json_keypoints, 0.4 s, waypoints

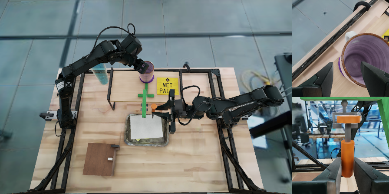R -39 -37 335, 4 100 1, 100 -4 0, 14. L 250 39 280, 41 -42 -81, -69 -72 3, 34. Camera -300 -7 1038, 42 1 -91, 0 -100 -1
{"right": {"points": [-43.5, -157.1, 333.4, -55.5, -36.5, 334.8, -21.7, -37.9, 334.8]}, "left": {"points": [201.0, 89.7, 377.4, 231.0, 19.4, 281.0, 268.3, 58.4, 279.3]}}

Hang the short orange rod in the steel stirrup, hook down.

{"right": {"points": [-45.3, -146.3, 330.7, -49.0, -25.9, 330.9, -29.0, -26.9, 331.2]}, "left": {"points": [201.0, 89.8, 377.4, 230.6, 18.9, 281.1, 268.7, 58.8, 279.3]}}
